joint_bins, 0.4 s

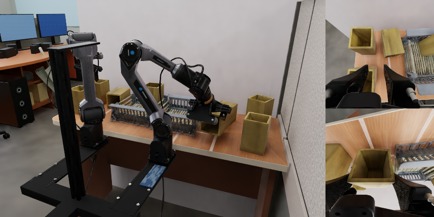R joints -73 61 -25 52 50 87, 181 -302 122, 65 -11 -75, 18 98 1, 91. L joints 48 90 -74 -21 63 56, 296 364 184, 45 -2 -89, -4 -100 1, 39. Camera -770 -462 515, 87 35 -36, 37 -93 0

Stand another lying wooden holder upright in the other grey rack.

122 127 115 124 141 115 126 151 146 113 121 136 155 98
